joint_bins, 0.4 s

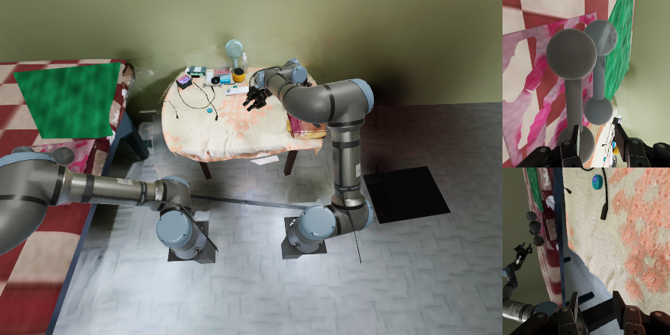R joints -79 -133 -73 -94 149 -25, 631 -26 616, -41 79 -45, 7 -46 -88, 44. L joints 11 -136 -59 -118 38 42, 210 952 661, 85 -25 -45, 46 -2 89, 44. Camera -199 -15 1469, 48 -2 -88, -5 -100 -1

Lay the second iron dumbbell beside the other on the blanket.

128 128 128 128 128 128 129 128 128 128 128 128 128 127
